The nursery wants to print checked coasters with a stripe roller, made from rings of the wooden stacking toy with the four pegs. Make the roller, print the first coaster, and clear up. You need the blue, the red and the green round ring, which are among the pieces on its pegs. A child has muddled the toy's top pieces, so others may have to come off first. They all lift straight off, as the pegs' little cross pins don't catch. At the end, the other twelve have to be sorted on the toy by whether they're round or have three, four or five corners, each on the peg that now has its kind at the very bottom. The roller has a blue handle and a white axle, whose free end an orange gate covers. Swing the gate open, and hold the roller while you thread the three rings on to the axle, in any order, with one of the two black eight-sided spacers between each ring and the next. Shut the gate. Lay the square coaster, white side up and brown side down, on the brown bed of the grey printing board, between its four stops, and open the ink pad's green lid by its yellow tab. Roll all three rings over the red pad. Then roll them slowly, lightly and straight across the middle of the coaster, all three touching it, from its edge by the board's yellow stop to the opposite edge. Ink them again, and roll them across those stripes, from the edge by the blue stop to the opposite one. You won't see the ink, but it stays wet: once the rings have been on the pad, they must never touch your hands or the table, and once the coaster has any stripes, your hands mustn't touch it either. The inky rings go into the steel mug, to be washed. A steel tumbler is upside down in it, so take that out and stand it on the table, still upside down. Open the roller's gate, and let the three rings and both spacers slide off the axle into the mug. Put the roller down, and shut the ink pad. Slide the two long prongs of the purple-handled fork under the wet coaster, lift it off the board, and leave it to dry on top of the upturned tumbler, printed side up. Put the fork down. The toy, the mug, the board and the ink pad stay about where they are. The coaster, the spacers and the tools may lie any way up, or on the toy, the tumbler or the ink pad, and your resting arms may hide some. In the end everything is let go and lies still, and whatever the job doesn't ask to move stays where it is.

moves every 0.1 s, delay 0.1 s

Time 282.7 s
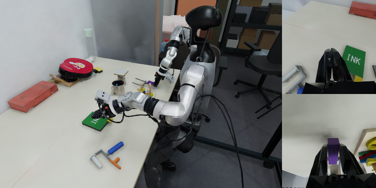C535 R523656491468594512464500407020e556577512 L447628386411546502502501600001e528602362

R499508501e500510502
R498502500
R498499500500498501521
R500500499500499501521
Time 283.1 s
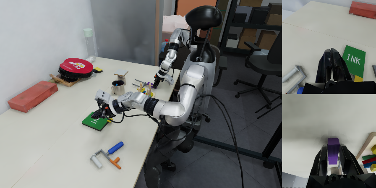C535 R523659492467594513464500407023e556580513 L447628386411546502502501600001e528602362

R500500499500499501516
hold
R501501498
R502501499
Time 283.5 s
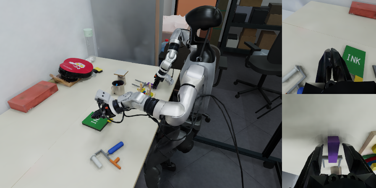C535 R522659492466593513464500407039e556580513 L447628386411546502502501600001e528602362

R502501500
R504491499
R505480498
R506471497
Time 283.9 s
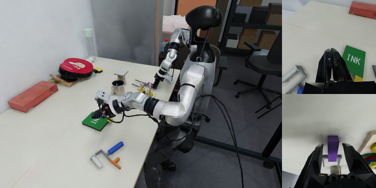C535 R522655492464593513465500406039e558578513 L447628386411546502502501600001e528602362

R507470496
R506464496
R505459496
R505474496
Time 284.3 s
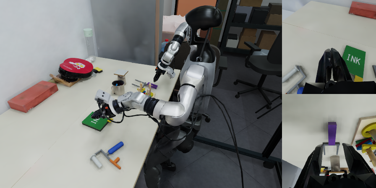C535 R523643492464592514465500406039e564572513 L447628386411546502502501600001e528602362

R505491495499499497500
R503501497
hold
hold
